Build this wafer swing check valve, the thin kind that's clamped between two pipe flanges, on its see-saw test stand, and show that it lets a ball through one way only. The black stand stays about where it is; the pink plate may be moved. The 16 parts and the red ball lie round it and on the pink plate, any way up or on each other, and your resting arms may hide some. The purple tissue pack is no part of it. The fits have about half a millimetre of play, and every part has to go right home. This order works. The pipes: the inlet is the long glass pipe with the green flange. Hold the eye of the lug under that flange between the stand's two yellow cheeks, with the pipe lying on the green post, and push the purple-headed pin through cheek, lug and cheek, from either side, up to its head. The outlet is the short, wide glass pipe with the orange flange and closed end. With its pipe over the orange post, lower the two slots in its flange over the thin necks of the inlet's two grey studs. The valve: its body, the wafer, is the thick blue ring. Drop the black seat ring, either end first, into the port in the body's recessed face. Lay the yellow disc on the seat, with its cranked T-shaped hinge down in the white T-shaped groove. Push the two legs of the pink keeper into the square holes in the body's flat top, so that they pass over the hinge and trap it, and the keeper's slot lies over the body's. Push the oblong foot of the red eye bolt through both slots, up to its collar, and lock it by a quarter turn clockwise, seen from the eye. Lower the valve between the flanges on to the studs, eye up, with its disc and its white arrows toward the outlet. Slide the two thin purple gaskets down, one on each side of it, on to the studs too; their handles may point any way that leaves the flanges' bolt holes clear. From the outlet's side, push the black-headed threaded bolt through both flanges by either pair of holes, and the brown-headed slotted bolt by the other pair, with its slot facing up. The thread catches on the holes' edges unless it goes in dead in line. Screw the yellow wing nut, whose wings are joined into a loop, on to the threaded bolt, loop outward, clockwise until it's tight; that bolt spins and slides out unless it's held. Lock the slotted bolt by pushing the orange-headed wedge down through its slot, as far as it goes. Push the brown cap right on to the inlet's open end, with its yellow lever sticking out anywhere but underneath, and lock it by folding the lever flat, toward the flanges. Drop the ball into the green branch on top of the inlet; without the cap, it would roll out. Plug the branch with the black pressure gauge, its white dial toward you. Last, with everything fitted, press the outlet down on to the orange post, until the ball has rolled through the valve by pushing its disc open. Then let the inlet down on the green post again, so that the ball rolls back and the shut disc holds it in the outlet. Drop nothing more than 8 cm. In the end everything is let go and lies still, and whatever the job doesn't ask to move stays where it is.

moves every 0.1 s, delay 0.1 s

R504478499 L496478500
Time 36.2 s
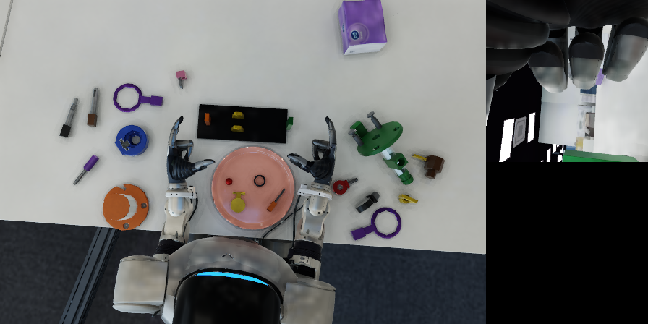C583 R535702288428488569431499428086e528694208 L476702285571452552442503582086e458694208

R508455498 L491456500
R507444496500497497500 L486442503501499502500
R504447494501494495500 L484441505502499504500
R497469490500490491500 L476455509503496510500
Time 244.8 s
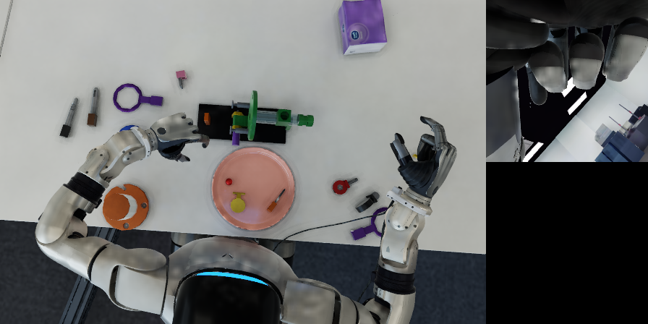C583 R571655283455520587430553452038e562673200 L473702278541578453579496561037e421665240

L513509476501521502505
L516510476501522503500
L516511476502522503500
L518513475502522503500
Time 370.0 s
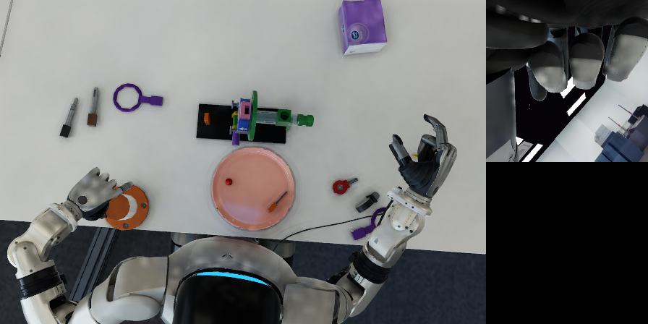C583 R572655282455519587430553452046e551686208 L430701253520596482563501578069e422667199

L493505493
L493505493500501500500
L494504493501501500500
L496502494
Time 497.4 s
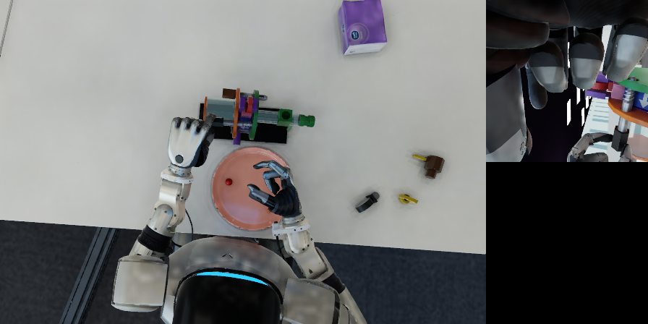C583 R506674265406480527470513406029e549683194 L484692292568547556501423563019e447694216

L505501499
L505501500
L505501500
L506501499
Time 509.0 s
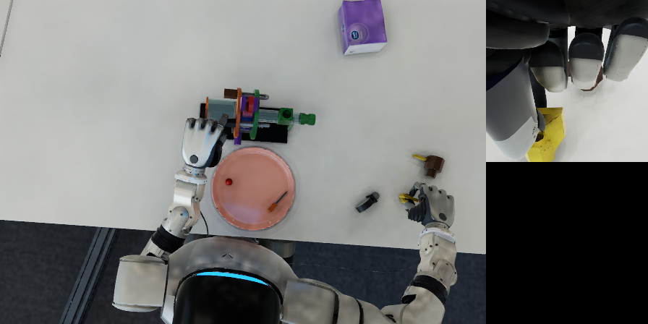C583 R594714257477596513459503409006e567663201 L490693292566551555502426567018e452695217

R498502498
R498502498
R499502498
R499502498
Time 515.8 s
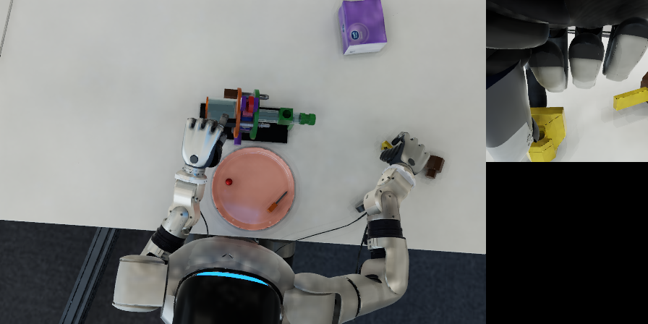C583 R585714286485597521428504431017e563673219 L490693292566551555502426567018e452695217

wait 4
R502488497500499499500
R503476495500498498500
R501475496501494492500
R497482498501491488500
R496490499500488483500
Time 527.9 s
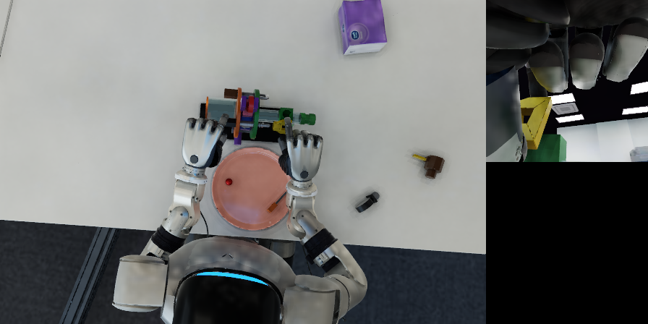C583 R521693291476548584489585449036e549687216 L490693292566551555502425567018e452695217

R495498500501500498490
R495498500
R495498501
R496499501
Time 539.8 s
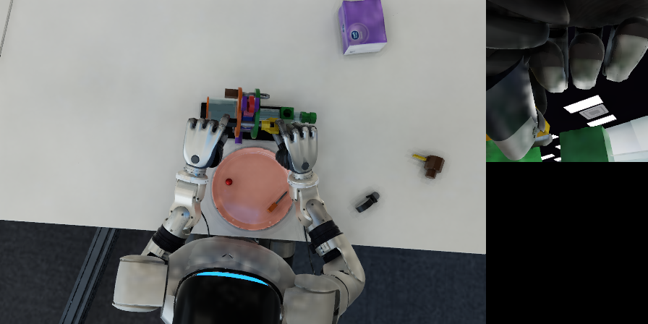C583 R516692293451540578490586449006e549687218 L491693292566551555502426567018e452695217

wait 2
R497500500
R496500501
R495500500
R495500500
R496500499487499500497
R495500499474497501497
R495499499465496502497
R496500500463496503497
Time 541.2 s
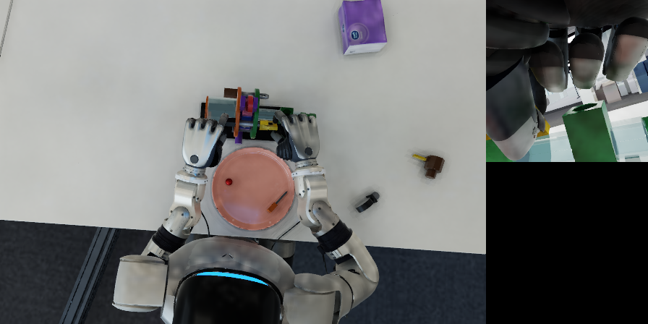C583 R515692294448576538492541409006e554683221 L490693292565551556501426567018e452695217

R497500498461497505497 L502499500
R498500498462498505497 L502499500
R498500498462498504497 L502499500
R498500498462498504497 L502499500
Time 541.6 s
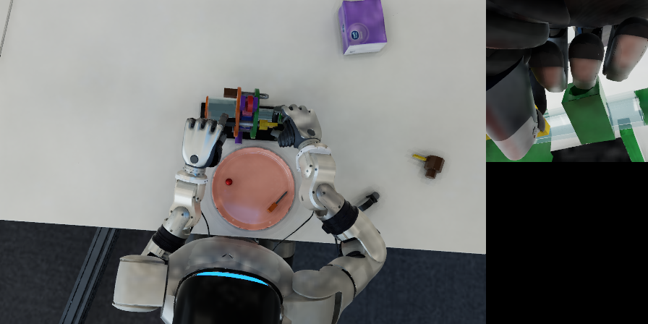C583 R515693294445584501495497400006e556677233 L490693292565551556501426567018e452695217

R498499498461498504497 L502499500
R498499498460499505497 L502499500
R498499499473500504497 L502499500
R498499499486501504497 L502499500
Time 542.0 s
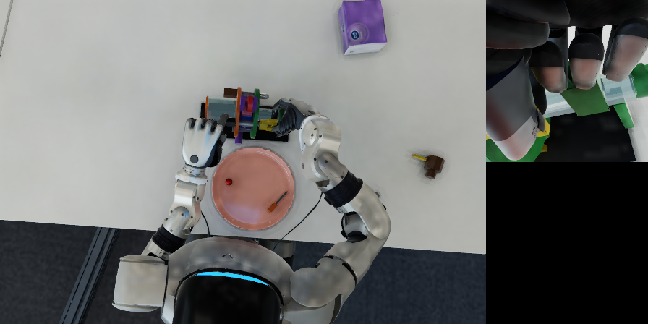C583 R514694294445576465498457410006e554669243 L490693292565551556501426567018e452695217

R499498500495502503497 L502499500
R498497500497502503497
R498497501497502503497
R498497501497502503497
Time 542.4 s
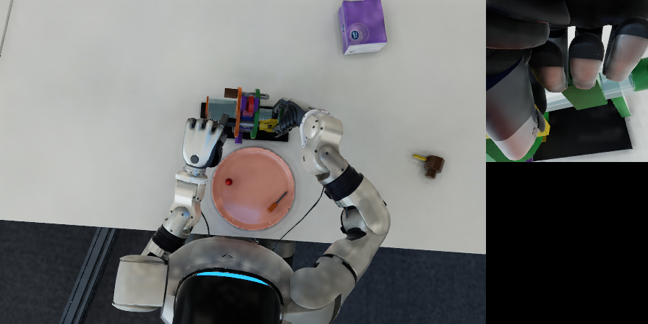C583 R515694294444573460499451413006e554667245 L490693292565551556502425567018e452695217

R498497501498501502497
R498497501
R498497501
R498497501
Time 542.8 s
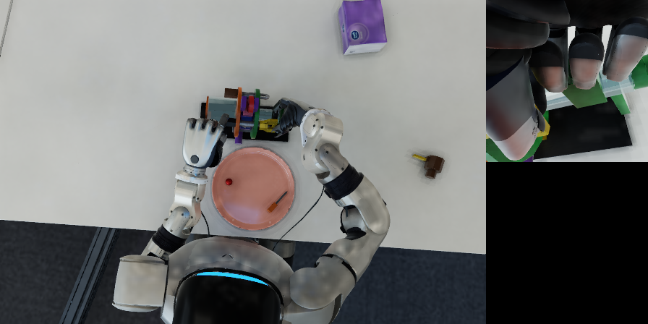C583 R515694294443572459498449414006e554667245 L490693292565551556502425567018e452695217

R498497501
R498497501
R498497501
R498497501500500501540
R498497501500500502540
R500497503501501501538
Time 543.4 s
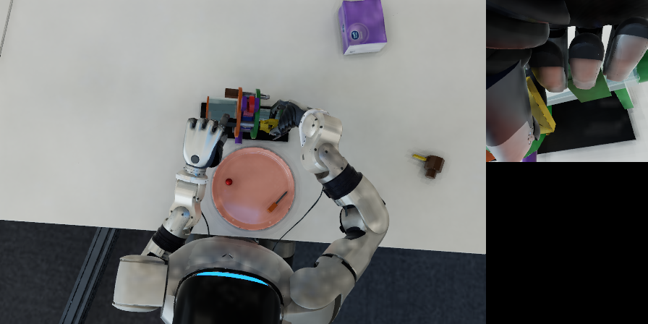C583 R513694293443570457501448415025e553667245 L491693292566551555502425567018e452695217

R505497505502503499517
R505497504502503499508
R504498504502503499500
R503499502
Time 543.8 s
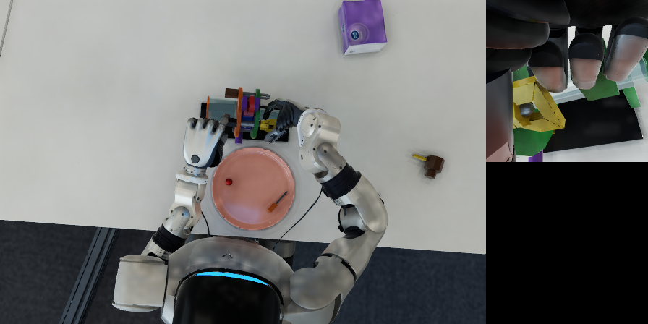C583 R512694293442569457501448414050e553667246 L491693292566551555502426567018e452695217

R503500501
R503500500513501499500
R504500500527503498500
R503499500537503497500
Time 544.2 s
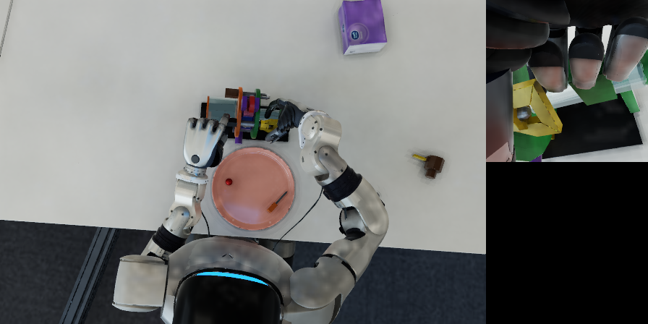C583 R513694293441572464499455411050e554669243 L491693292566551555502426567018e452695217

R502495503541504497500
R501493504542503497500
R501493503542503497500
R500493503542503497500
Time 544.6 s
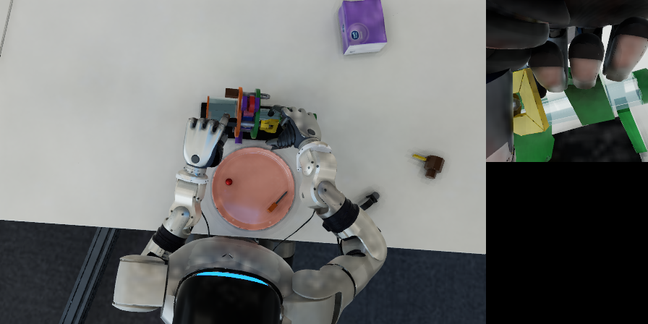C583 R514695293443582502493498400050e556678231 L491693292566551555502426567018e452695217

R498493502542502497500
R496494501542502497500
R497498500541502496500
R495501498537501496500
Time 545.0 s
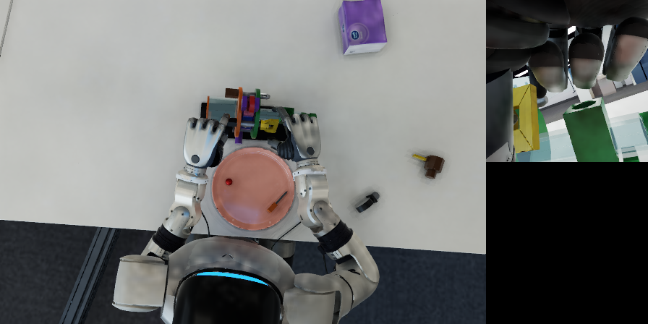C583 R515692294447572545488546412050e554684220 L491693292566551555502426567018e452695217

R494502496534501497500
R493503495532501497500
R493505495530501498500
R494507495518499498500
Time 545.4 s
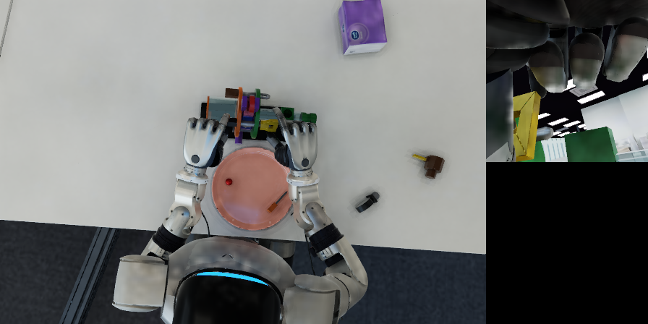C583 R515691294452547573487579440050e550687217 L491693292566551555502426567018e452695217

R494507495508498498500
R495505494501498499473
R495504495499498500473
R494503495499498500487
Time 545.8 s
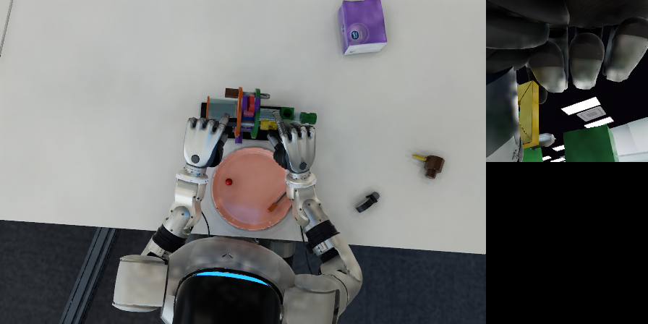C583 R515692293453540578489586450035e548688219 L491693292566551555502426567018e452695217

R496500496
R496500497
R496500497
R496500497
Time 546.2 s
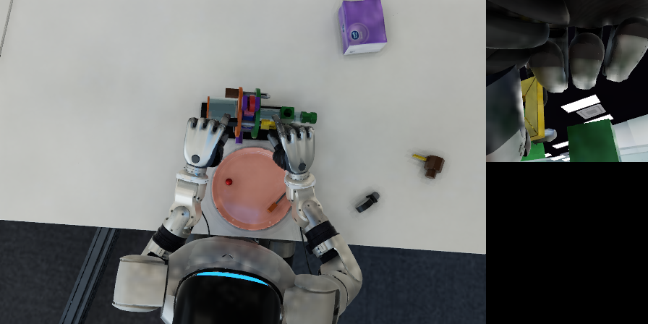C583 R515693293453540578489585449030e548688218 L491693292566551555502426567018e452695217

R496500498
R497500498
R500502501
R502504502
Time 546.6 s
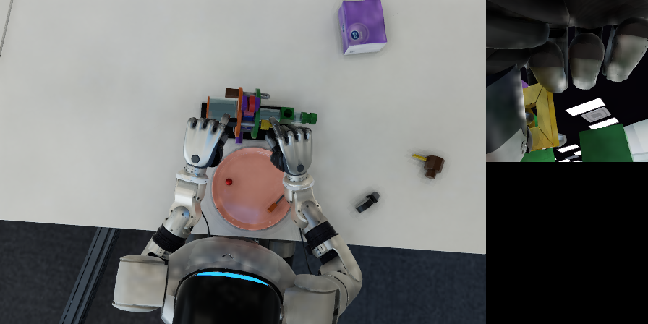C583 R513692292451538578490586451027e548688218 L491693292566551555502426567018e452695217

R502503501
R502502501
R502502501
R501501501
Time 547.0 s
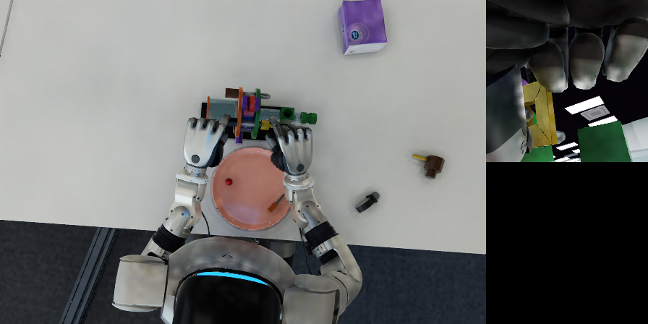C583 R513692292451540578490586450027e548688218 L491693292566551555502426567018e452695217

hold
R501500500500501500525
R501500500501501500525
R500499500501500500514
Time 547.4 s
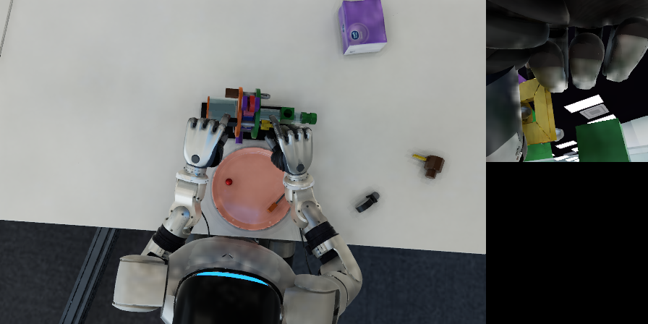C583 R514693292452540578490586449040e548688218 L491693292566551555502426567018e452695217

hold
hold
hold
hold
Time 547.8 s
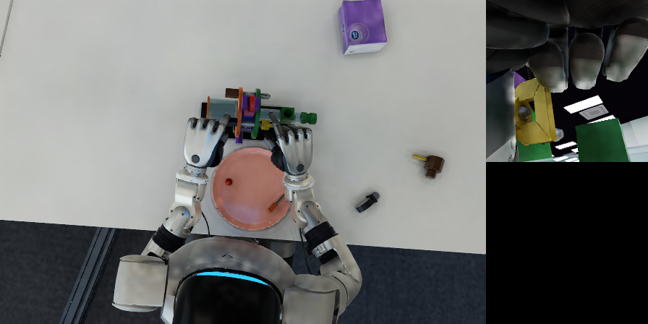C583 R514693292452540578490586450047e547688218 L491693292566551555502426567018e452695217

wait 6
R502501501505501500500
R503501501510501500500
R504503501512501500500
R502503500513500500500
R500503500508500500500
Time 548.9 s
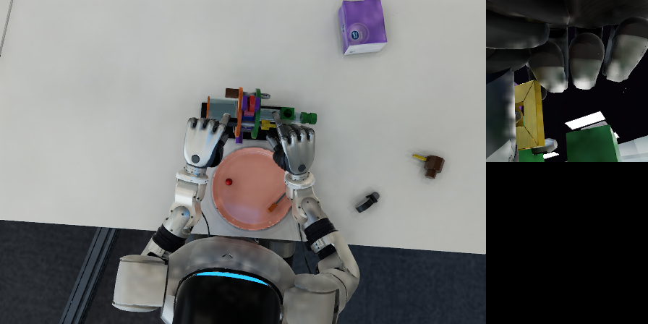C583 R515692293453530583488591460047e546689220 L491693292566551555502426567018e452695217

R499503499503499499500
R498502499501499499477
R498501499500499499477
R498502499500500500488
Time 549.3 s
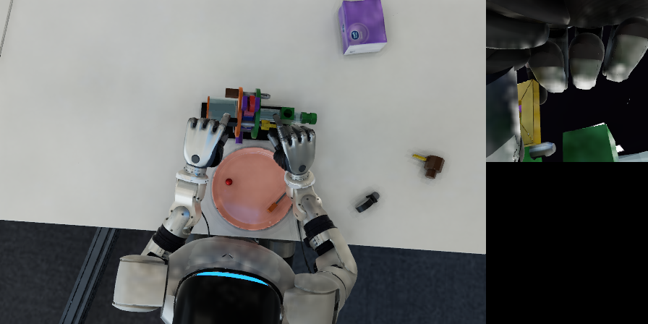C583 R515693293452525584488593465033e545689222 L491693292566551555502426567018e452695217

R498501499
R498501499
hold
hold
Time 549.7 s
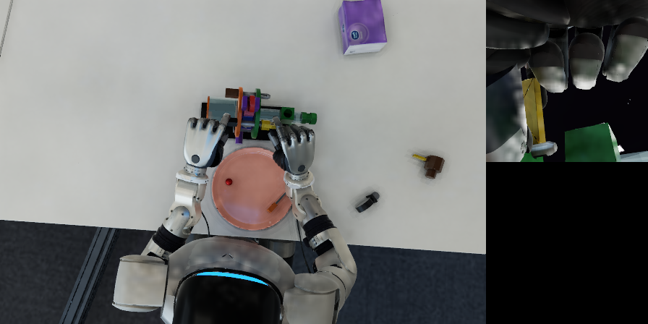C583 R515693292452526584488593465027e545689222 L491693292566551555502426567018e452695217

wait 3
R500500500500500500525
R500500500500500500525
R500500500500500500514
hold
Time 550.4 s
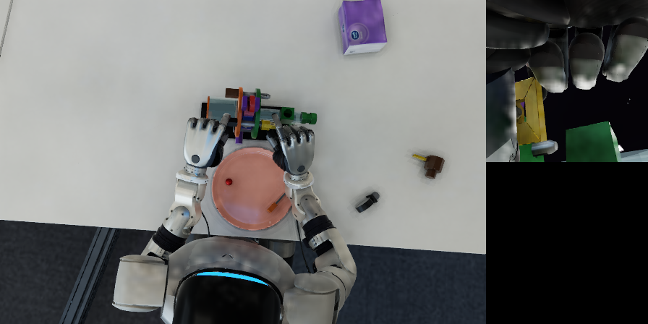C583 R515693292452526584488593465046e545689222 L491693292566551555502426567018e452695217

hold
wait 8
R501500500501499499500
R502499500
R502500500
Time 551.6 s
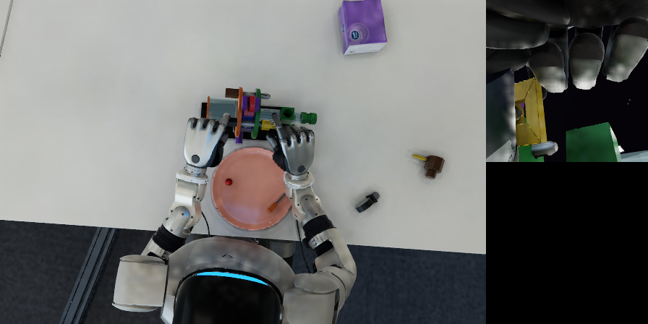C583 R515693292452525584489593466047e545689222 L491693292566551555502426567018e452695217

R502500501
R502500501500500499477
R502500501500500499477
R501499501500500499489
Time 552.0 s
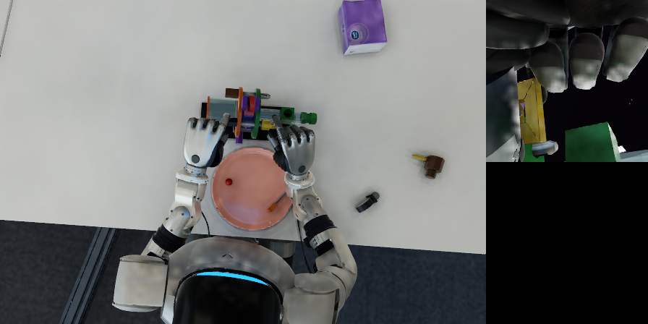C583 R515693292452526584489593466027e546689222 L491693292566551555502426567018e452695217

hold
hold
hold
hold
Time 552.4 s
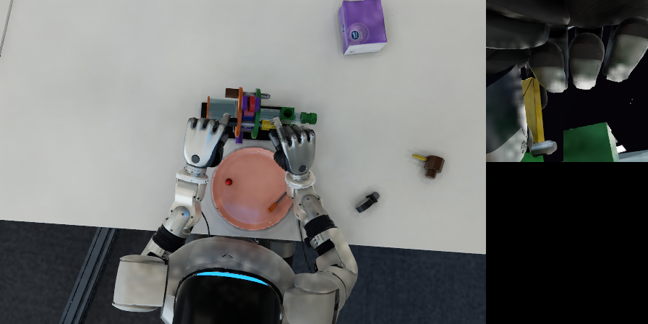C583 R515693292452526584490593466027e546689222 L491693292566551555502426567018e452695217

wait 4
R501500500500500500529
R501500500500500500529
R500500500500500501516
hold
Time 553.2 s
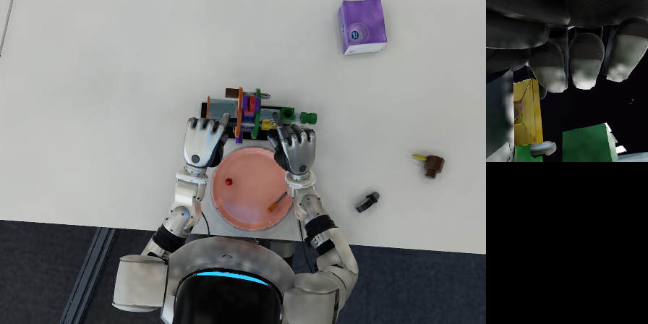C583 R515693292452526584490593466050e546689222 L491693292566551555502426567018e452695217

hold
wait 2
R502501500487502498500
R503500500475504495500
R502497499467505494500
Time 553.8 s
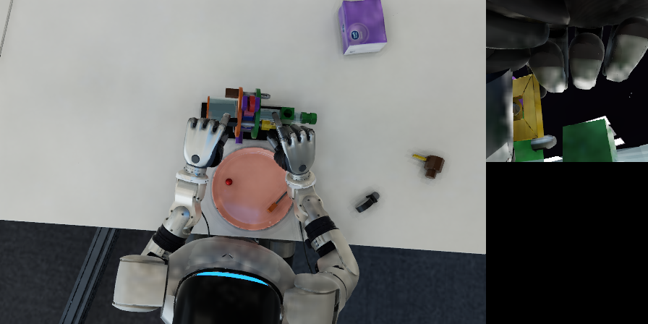C583 R515694292453534581492590458051e547688221 L491693292566551555502426567018e452695217

R501495500465506495500
R501496500464507495500
R501498499464507495500
R500499498466506495481
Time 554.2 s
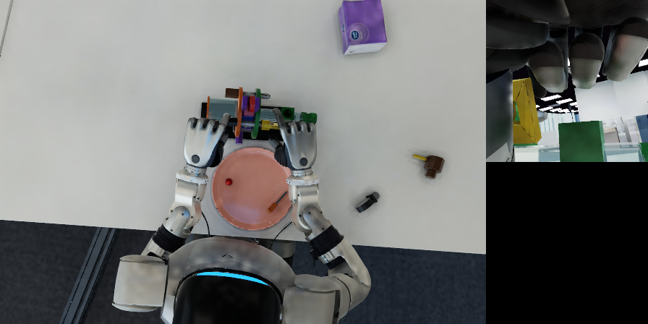C583 R516693294461568562493565424051e551686218 L491693292566551555502426567018e452695217

R499500497469506494481
R500501497480504496490
R502502497491503498500
R502503497497501499466
